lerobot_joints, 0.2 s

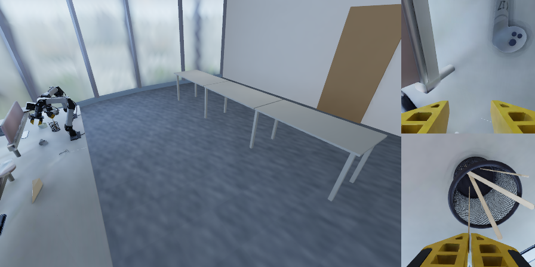R joints 64 104 95 -76 2 -76, 163 9 158, 8 8 -99, 64 76 11, 1. L joints 10 67 77 -73 5 99, 260 344 250, 47 0 -88, -88 0 -47, 33. Camera -226 2663 1129, -47 -73 -51, -84 54 0
{"right_j1.pos": 64.2, "right_j2.pos": 103.9, "right_j3.pos": 95.5, "right_j4.pos": -76.1, "right_j5.pos": 2.4, "right_j6.pos": -76.0, "right_grip.pos": 1, "left_j1.pos": 9.8, "left_j2.pos": 66.9, "left_j3.pos": 77.4, "left_j4.pos": -72.5, "left_j5.pos": 4.6, "left_j6.pos": 98.9, "left_grip.pos": 35}

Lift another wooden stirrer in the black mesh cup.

{"right_j1.pos": 64.0, "right_j2.pos": 104.0, "right_j3.pos": 94.5, "right_j4.pos": -75.8, "right_j5.pos": 2.2, "right_j6.pos": -76.2, "right_grip.pos": 0, "left_j1.pos": 9.8, "left_j2.pos": 66.9, "left_j3.pos": 77.4, "left_j4.pos": -72.5, "left_j5.pos": 4.6, "left_j6.pos": 98.9, "left_grip.pos": 35}
